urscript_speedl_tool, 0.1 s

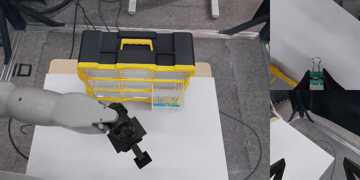R 209 718 -17, 69 37 62, 67 0 -75, 89. L -13 749 145, 16 98 -7, -83 9 -54, 19. Camera 948, 0 91 41, 100 0 0

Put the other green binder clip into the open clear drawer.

speedl(in_tool([0.000, 0.000, 0.000, 0.00, 0.00, 0.00]), a=5) # right
rq_move(0) # right
speedl(in_tool([-0.031, -0.072, -0.047, 0.01, -0.15, 0.24]), a=5) # left
rq_move(255) # left
